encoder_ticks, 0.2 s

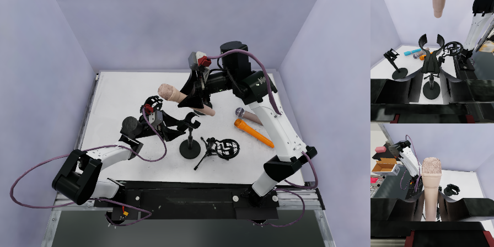R joints 34 95 122 -53 -60 -22, 231 22 454, -12 97 -22, 99 12 -1, 34. L joints -28 78 29 64 53 -12, 241 21 248, 15 -98 14, -99 -15 2, 39. Camera -156 9 966, 50 0 -87, 0 -100 0
2436,3134,3435,1450,1367,1796,34,1731,2934,2378,2771,2652,1906,39

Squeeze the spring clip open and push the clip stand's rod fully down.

2400,3083,3404,1433,1354,1755,0,1731,2956,2355,2726,2663,1919,0
